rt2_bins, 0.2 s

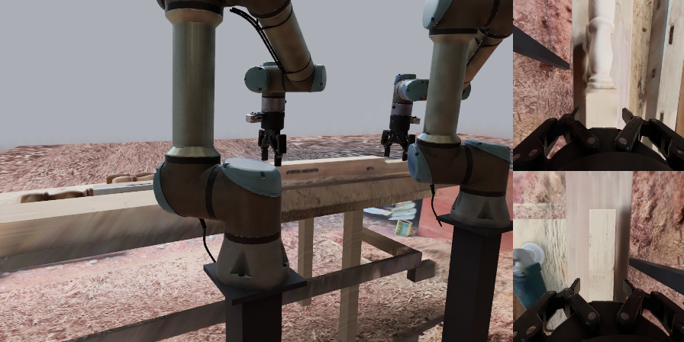R 412 -461 125, 4 2 -100, -100 1 -4, 88. L 424 93 150, 4 1 -100, 100 -1 4, 87. Camera -649 688 371, 88 -44 -20, -45 -89 0

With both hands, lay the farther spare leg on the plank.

0 128 128 138 128 128 128 0 128 128 137 128 128 128 0
